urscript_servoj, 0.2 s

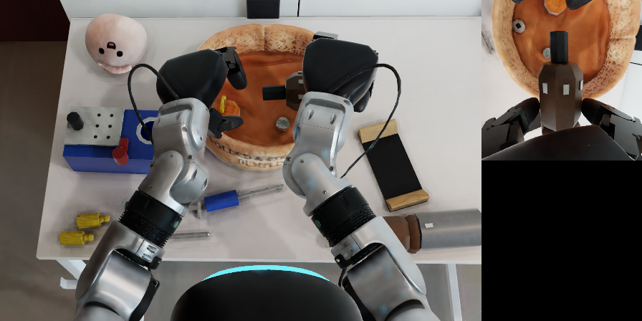R joints -50 -3 28 33 -80 49 24, 428 -74 116, 24 0 -97, 97 2 24, 49, tips -17 55 129, -18 113 126, -50 44 58. L joints -44 11 -26 22 41 36 -14, 415 43 104, 11 -50 -86, 98 -9 18, 37, tips 11 60 124, 12 106 131, 46 41 54. Camera 1 3 849, 40 4 -92, 3 -100 -3
servoj([-0.8759, -0.0458, 0.4833, 0.5835, -1.3879, 0.8501, 0.4232]) # right
rq_move(124) # right
set_thumb([-0.017, 0.055, 0.129]) # right
set_index([-0.018, 0.113, 0.126]) # right
set_middle([-0.050, 0.044, 0.058]) # right
servoj([-0.7727, 0.1961, -0.4598, 0.3783, 0.7127, 0.6213, -0.2417]) # left
rq_move(155) # left
set_thumb([0.011, 0.060, 0.124]) # left
set_index([0.012, 0.106, 0.131]) # left
set_middle([0.046, 0.041, 0.054]) # left

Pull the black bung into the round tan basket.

rq_move(250) # right
set_thumb([-0.017, 0.055, 0.128]) # right
servoj([-0.8178, 0.1930, -0.4283, 0.4376, 0.6865, 0.5665, -0.2114]) # left
rq_move(138) # left
set_thumb([0.010, 0.061, 0.124]) # left
set_index([0.012, 0.105, 0.131]) # left
